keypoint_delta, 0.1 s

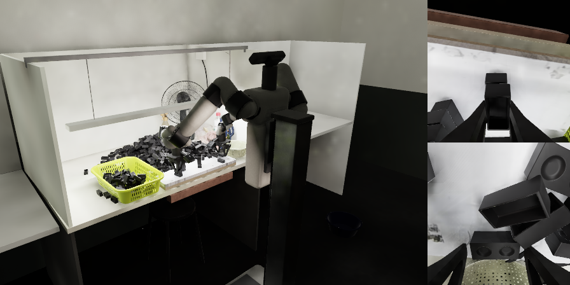R 52 738 1828, 7 99 8, -72 -1 69, 57. L -191 719 1546, -1 100 0, -64 -1 -77, 21. Camera 753, 0 34 94, 100 0 0

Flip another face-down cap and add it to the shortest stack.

R500500501496500503502500496 L499502499506500506499499498
